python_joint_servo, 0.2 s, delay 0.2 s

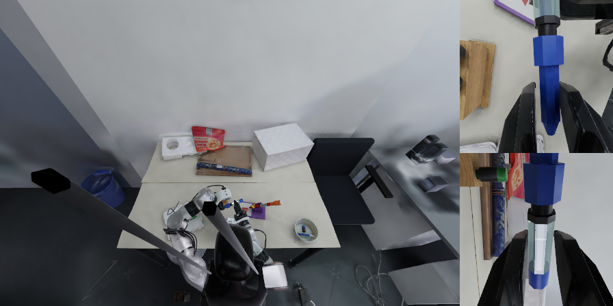R joints -18 -10 31 -20 -82 17 15, 334 -13 147, 93 38 3, -3 -2 100, 17. L joints -98 52 -62 3 -52 74 -48, 309 55 151, 7 -41 -91, -93 -37 9, 14. Camera -77 16 1019, 66 0 -75, 1 -100 0
right.servo_j([-0.322, -0.178, 0.534, -0.347, -1.423, 0.290, 0.265])
right.gripper.move(0.017)
left.servo_j([-1.719, 0.910, -1.080, 0.058, -0.903, 1.293, -0.837])
left.gripper.move(0.014)

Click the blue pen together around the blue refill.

right.servo_j([-0.320, -0.139, 0.580, -0.338, -1.471, 0.317, 0.266])
right.gripper.move(0.000)
left.servo_j([-1.719, 0.910, -1.082, 0.058, -0.902, 1.294, -0.836])
left.gripper.move(0.000)
